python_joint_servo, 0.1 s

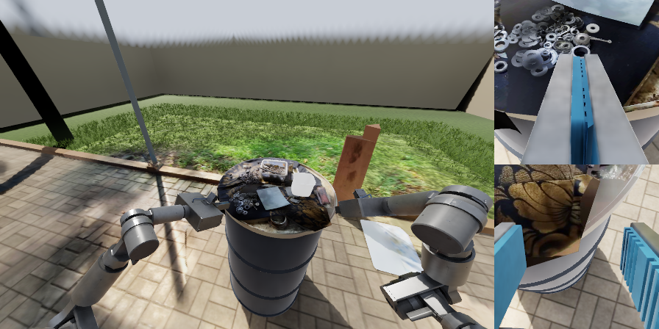R joints 151 -83 63 117 22 -130 -144, 426 -336 142, 64 3 -77, 5 -100 1, 44. L joints -110 -89 135 -120 -9 72 -9, 485 79 99, 62 -61 -49, -70 -71 0, 0. Torso joints 166. Base. Camera 51 1 555, 85 -1 -53, 0 -100 1
right.servo_j([2.636, -1.451, 1.094, 2.037, 0.392, -2.274, -2.509])
right.gripper.move(0.044)
left.servo_j([-1.928, -1.555, 2.351, -2.088, -0.165, 1.262, -0.165])
left.gripper.move(0.000)
torso.move(0.166)
base.move(0.000, 0.000, 0.000)

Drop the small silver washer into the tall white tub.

base.move(0.009, 0.004, -0.001)
